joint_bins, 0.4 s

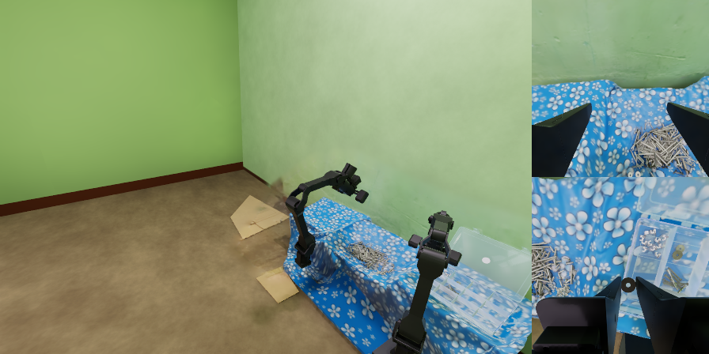R joints 22 104 92 -58 1 9, 385 -127 154, 31 10 -94, 24 -97 -3, 16. L joints 1 70 74 -43 0 0, 354 285 294, 78 1 -62, 1 -100 0, 86. Camera -707 -548 917, 47 80 -37, 86 -51 0

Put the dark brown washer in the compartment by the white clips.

87 155 138 155 132 123 43 128 128 128 128 128 128 255
